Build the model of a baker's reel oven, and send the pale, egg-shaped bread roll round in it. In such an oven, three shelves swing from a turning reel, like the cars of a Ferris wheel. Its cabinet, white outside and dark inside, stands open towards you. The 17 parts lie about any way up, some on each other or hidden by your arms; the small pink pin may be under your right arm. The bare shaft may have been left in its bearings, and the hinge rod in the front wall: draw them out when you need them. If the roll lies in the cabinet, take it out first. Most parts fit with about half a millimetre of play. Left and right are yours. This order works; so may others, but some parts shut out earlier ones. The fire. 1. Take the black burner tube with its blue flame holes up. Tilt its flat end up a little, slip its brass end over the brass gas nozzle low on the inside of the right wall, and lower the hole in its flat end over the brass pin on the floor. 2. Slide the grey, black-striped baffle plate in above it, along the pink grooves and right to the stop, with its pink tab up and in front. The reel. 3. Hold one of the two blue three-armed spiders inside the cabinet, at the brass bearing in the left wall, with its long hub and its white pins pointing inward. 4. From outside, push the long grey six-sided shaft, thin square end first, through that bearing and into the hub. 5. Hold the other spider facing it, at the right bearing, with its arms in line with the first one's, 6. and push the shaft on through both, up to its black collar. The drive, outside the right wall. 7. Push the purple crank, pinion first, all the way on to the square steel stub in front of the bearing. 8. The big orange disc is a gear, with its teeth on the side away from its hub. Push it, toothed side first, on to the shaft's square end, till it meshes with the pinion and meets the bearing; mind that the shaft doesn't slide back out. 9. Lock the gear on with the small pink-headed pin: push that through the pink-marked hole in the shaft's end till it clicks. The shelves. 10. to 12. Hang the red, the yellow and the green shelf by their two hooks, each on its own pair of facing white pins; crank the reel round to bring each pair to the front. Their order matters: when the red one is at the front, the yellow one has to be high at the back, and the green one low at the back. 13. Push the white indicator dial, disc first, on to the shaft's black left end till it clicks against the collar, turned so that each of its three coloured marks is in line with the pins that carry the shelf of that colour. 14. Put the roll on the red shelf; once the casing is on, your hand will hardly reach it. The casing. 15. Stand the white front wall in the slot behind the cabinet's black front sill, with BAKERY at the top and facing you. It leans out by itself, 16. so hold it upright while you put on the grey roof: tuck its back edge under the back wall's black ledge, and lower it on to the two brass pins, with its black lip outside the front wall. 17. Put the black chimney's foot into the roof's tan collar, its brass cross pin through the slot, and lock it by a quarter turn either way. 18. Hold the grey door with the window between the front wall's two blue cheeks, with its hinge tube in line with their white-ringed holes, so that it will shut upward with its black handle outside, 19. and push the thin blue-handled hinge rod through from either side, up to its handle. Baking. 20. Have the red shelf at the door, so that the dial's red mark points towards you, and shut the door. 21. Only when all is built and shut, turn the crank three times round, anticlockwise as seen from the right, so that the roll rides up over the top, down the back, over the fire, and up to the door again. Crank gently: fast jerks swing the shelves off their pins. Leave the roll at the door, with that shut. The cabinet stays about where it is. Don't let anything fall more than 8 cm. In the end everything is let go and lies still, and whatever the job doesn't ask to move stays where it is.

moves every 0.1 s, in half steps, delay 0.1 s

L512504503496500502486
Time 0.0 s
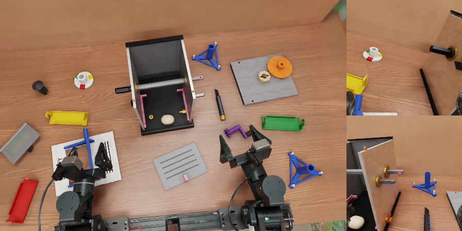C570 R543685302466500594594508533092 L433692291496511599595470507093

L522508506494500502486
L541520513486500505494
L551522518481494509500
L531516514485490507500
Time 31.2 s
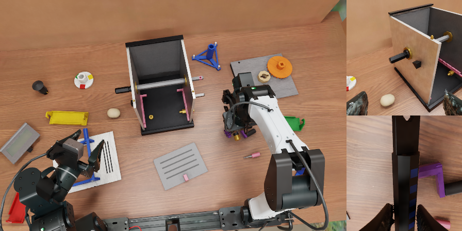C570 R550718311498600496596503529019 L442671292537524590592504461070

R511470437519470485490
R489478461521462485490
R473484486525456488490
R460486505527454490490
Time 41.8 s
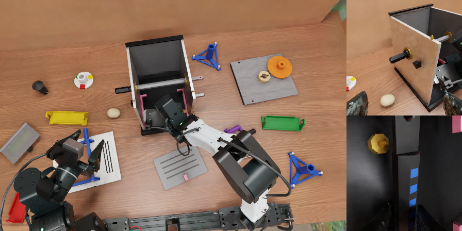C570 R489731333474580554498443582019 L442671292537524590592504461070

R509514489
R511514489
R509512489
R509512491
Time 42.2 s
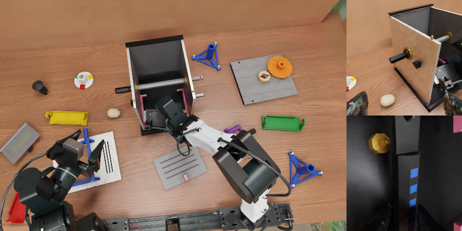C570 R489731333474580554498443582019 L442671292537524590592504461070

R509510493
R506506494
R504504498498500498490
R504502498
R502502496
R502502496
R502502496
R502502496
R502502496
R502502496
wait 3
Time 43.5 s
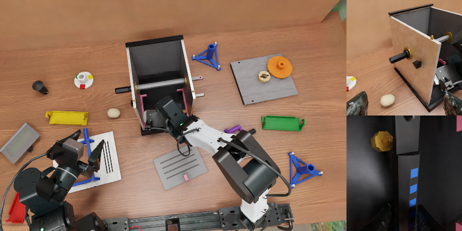C570 R489731333474580554497444583019 L442671292537524590592504461070

hold
R504502500
R506504498
R508506497
R509508493
R510508495
R512504497
R512502499
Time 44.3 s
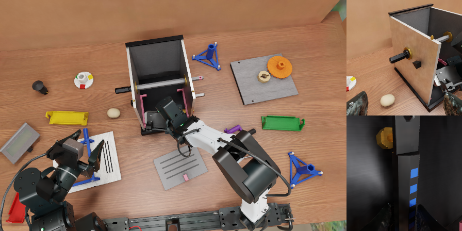C570 R490732332475581553497444583019 L442671292537524590592504461070

R512500499
R514500499
R516500499
R518500499
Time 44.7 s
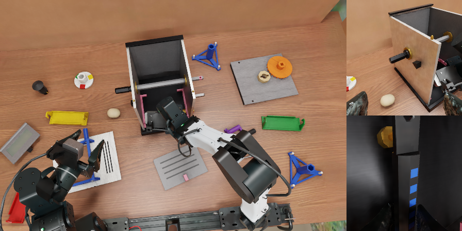C570 R490732332474581553496444583018 L442671292537524590592504461070

R518500499
R518500499
R518500499
R516496501
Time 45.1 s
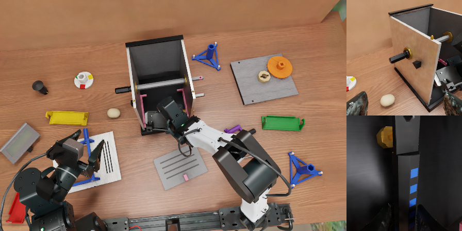C570 R490732332474581553496444583018 L442671292537524590592504461070

R514494503
R514494503
R514492503
R514494503
R514494503
R514494503
R514494503
R514494503
R514494503
R514494503
R512494503
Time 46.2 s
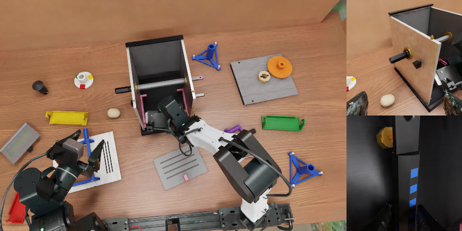C570 R490732332472581552496445583018 L442671292537524590592504461070

R512496503
R510498505
R504500502
hold
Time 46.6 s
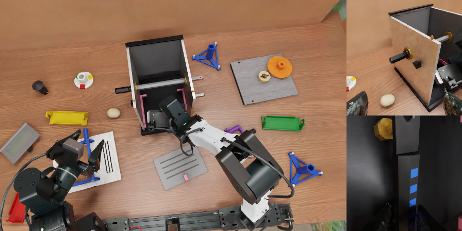C570 R492732332474581552497445583018 L442671292537524590592504461070

hold
hold
hold
hold
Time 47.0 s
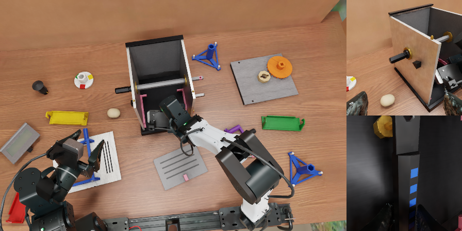C570 R492732332474581553497445583018 L442671292537524590592504461070

hold
R496498500
R496498500
R494498500
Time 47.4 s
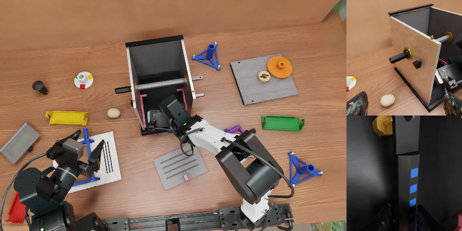C570 R493732333475581553497444583018 L442671292537524590592504461070

R502500502502502500490
R510502505502504496490
R514504507502506494490
R519506509503508492490
R521506510503508492490
R521506510505508488490
R519508509505508486490
R519508509505510484490
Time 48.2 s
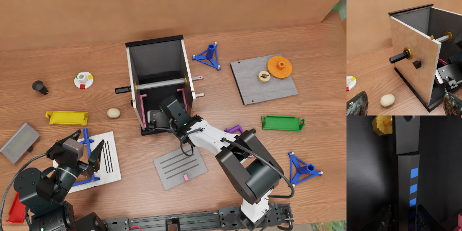C570 R493732333475581554497444583018 L442671292537524590592504461070

R519508509507510482490
R521510510507510480490
R521510510507510480490
R523508512505508480490
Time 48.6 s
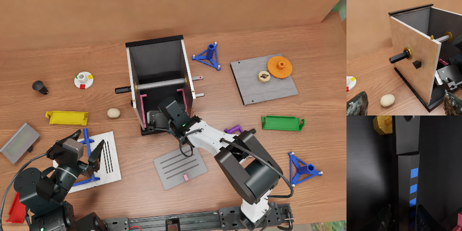C570 R493732332477581555496443582018 L442671292537524590592504461070

R525508512505508480490
R525506512505508482490
R527506512505508482490
R527506512505510482490
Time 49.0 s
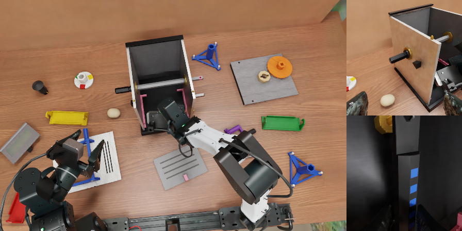C570 R493732332478581555495443582018 L442671292537524590592504461070

R527506514505510482490
R527506514505510482490
R527506514505510482490
R527506514505510484490
R527506514505510484490
R527506514505510484490
R527506514505510484490
R521506512505508484490
R515506509505506486490
R511504509505506486490
R511506509505506484490
